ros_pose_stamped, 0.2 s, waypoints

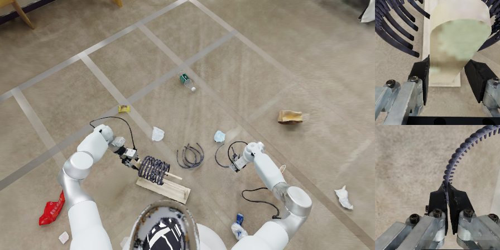R 514 -323 93, 8 18 -98, 71 68 18, 4. L 456 232 164, -33 -56 -76, -93 34 16, 38. Camera 57 -30 1510, 45 0 -89, 3 -100 2
right_pose: {position: {x: 0.5140, y: -0.3229, z: 0.0931}, orientation: {x: 0.389, y: 0.916, z: 0.100, w: 0.002}}
right_gripper: {position: 0.0043}
left_pose: {position: {x: 0.4559, y: 0.2316, z: 0.1636}, orientation: {x: 0.561, y: -0.751, z: 0.134, w: 0.321}}
left_gripper: {position: 0.0377}

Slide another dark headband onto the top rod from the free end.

right_pose: {position: {x: 0.5046, y: -0.3128, z: 0.1131}, orientation: {x: 0.423, y: 0.897, z: 0.131, w: -0.002}}
right_gripper: {position: 0.0000}
left_pose: {position: {x: 0.4561, y: 0.2315, z: 0.1637}, orientation: {x: 0.561, y: -0.752, z: 0.134, w: 0.321}}
left_gripper: {position: 0.0000}
